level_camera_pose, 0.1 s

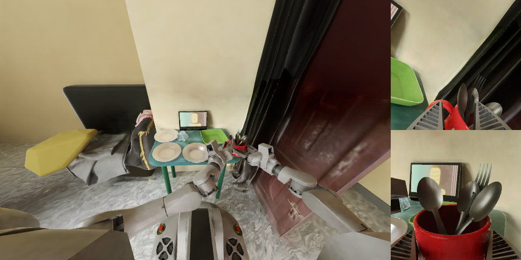R 279 462 557, -41 18 89, 91 0 42, 91. L 207 412 535, 51 8 85, 70 -62 -36, 39. Base. Camera 575, 0 52 86, 100 0 0
R570615389459518589591500542091 L552603384551508585570438464039 B500500500

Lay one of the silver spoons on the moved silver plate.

R570616389459518589591500542050 L555603388547509588571437469041
